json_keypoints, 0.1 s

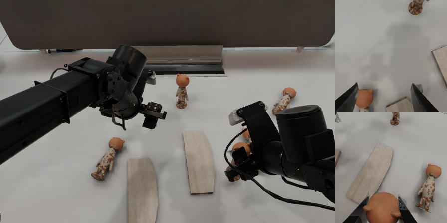R 375 -150 129, 61 33 -72, 48 -88 1, 37. L 490 86 106, 42 -14 -89, -33 -95 0, 65. Camera 71 8 603, 66 0 -75, 0 -100 0
{"right": {"points": [301.8, -190.0, 215.6, 361.4, -125.4, 129.0, 388.9, -175.4, 129.5]}, "left": {"points": [439.5, 103.4, 213.5, 476.5, 46.0, 106.0, 504.2, 126.5, 106.3]}}

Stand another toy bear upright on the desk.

{"right": {"points": [351.3, -143.5, 223.5, 428.3, -104.3, 139.6, 435.3, -123.1, 139.7]}, "left": {"points": [419.4, 141.5, 209.4, 427.1, 93.9, 91.4, 455.2, 175.3, 91.9]}}
